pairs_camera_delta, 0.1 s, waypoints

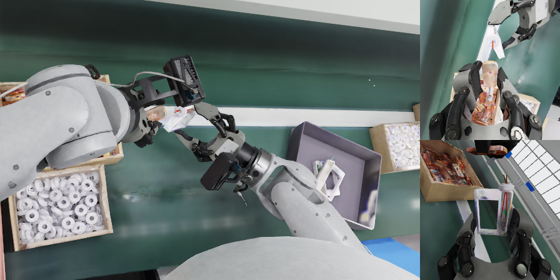R -43 -40 793, -82 -56 -13, 57 -76 -30, 60. L -98 -40 702, 23 -7 97, 36 93 -2, 23. Camera 840, 38 -25 -89

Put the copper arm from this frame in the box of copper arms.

R: position x=+0 y=+0 z=+0 rotation rx=-0.2 ry=+0.0 rz=-0.1 grip=-40 | L: position x=-84 y=-1 z=+0 rotation rx=-6.0 ry=-10.9 rz=-1.3 grip=-23
